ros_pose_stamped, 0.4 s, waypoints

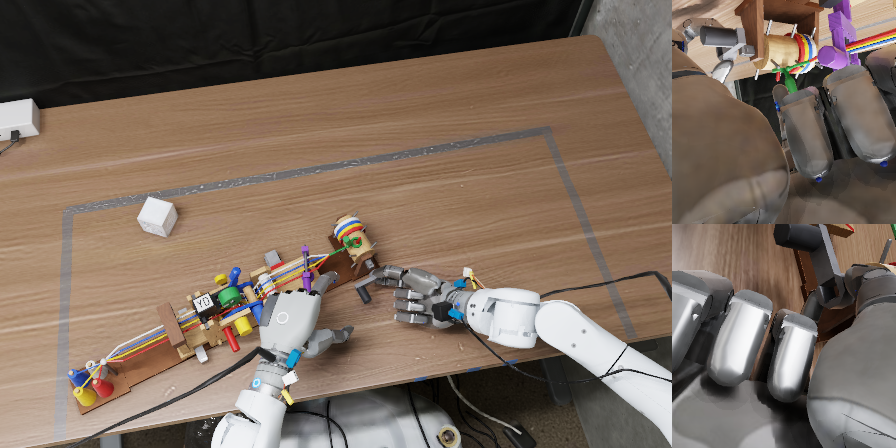R 478 -80 62, 40 92 -6, 3 5 100, 21, tips -60 -148 231, -57 -177 232, -30 -145 134, -9 -147 131, 10 -153 122. L 423 7 97, 35 -48 -80, 93 8 35, 77, tips -72 125 225, -72 216 225, -30 153 127, -9 155 123, 10 160 115. Camera 47 80 1131, 46 -9 -88, -19 -98 0
right_pose: {position: {x: 0.4776, y: -0.0803, z: 0.0623}, orientation: {x: 0.149, y: 0.711, z: 0.673, w: 0.138}}
right_gripper: {position: 0.0210}
right_thumb: {thumb_x: -0.0601, thumb_y: -0.1481, thumb_z: 0.2308}
right_index: {index_x: -0.0574, index_y: -0.1773, index_z: 0.2316}
right_middle: {middle_x: -0.0300, middle_y: -0.1446, middle_z: 0.1341}
right_ring: {ring_x: -0.0089, ring_y: -0.1468, ring_z: 0.1305}
right_little: {little_x: 0.0100, little_y: -0.1535, little_z: 0.1224}
left_pose: {position: {x: 0.4228, y: 0.0071, z: 0.0969}, orientation: {x: 0.675, y: 0.668, z: -0.050, w: 0.310}}
left_gripper: {position: 0.0769}
left_thumb: {thumb_x: -0.0719, thumb_y: 0.1246, thumb_z: 0.2248}
left_index: {index_x: -0.0719, index_y: 0.2164, index_z: 0.2255}
left_middle: {middle_x: -0.0298, middle_y: 0.1529, middle_z: 0.1271}
left_ring: {ring_x: -0.0091, ring_y: 0.1549, ring_z: 0.1233}
left_little: {little_x: 0.0104, little_y: 0.1605, little_z: 0.1151}

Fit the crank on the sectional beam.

right_pose: {position: {x: 0.4800, y: -0.0792, z: 0.0621}, orientation: {x: 0.150, y: 0.707, z: 0.679, w: 0.131}}
right_gripper: {position: 0.0000}
right_middle: {middle_x: -0.0299, middle_y: -0.1445, middle_z: 0.1342}
right_ring: {ring_x: -0.0090, ring_y: -0.1468, ring_z: 0.1305}
left_pose: {position: {x: 0.4226, y: 0.0051, z: 0.0958}, orientation: {x: 0.674, y: 0.669, z: -0.051, w: 0.309}}
left_gripper: {position: 0.0796}
left_thumb: {thumb_x: -0.0716, thumb_y: 0.1254, thumb_z: 0.2249}
left_index: {index_x: -0.0719, index_y: 0.2163, index_z: 0.2255}
left_ring: {ring_x: -0.0090, ring_y: 0.1547, ring_z: 0.1235}
